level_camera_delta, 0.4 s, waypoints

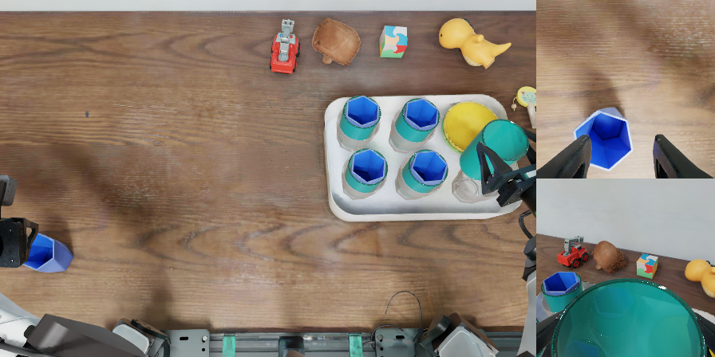R 380 658 284, -35 20 91, 93 4 35, 72. L -395 717 154, 6 89 44, 100 -4 -4, 38. Camera 906, 1 95 32, 100 -1 0

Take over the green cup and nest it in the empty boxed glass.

R536508498503501499488 L466529472496491500501
